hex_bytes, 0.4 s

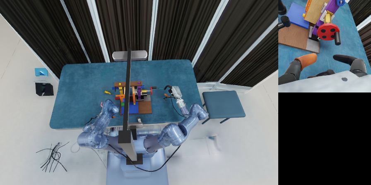R 209 1080 589, -85 47 23, -4 -50 87, 31, tips 3 100 112, -8 127 135, -13 79 74, -29 85 66, -47 88 59. L -209 1162 424, 46 87 -18, 25 7 97, 46, tips 0 96 121, 14 138 136, 23 76 91, 36 82 75, 55 87 71. Camera 1265, -1 88 48, 100 1 0

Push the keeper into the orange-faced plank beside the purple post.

800800800800800800A108008008008008008008008008008008008008008008005EE7B69D8A2187EACE987800800800800800800800800800800800800800800800
